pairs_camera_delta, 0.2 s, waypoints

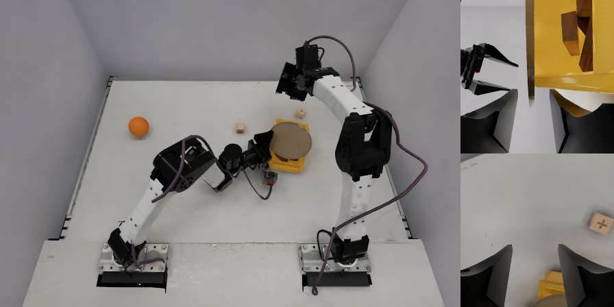R 202 -222 962, -11 -22 97, 95 28 17, 55. L 142 -54 938, 88 -39 25, -2 51 86, 41. Camera 870, 0 -49 -87

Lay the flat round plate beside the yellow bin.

R: position x=+0 y=+0 z=+0 grip=+1 | L: position x=+0 y=+0 z=+0 grip=-5
